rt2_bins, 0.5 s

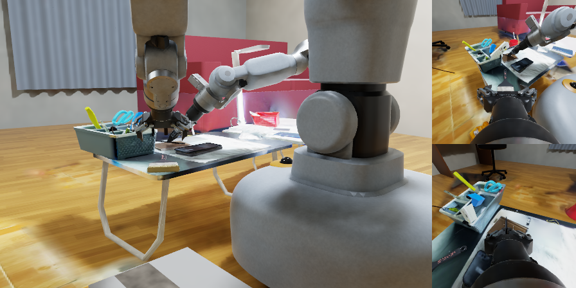R 583 153 26, 64 30 -71, 42 -91 0, 7. L 342 334 83, 64 -40 -66, -53 -85 0, 101. Camera -443 828 259, 74 -64 -20, -66 -76 0

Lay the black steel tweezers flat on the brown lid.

0 128 128 126 128 127 129 199 128 128 128 128 128 128 0
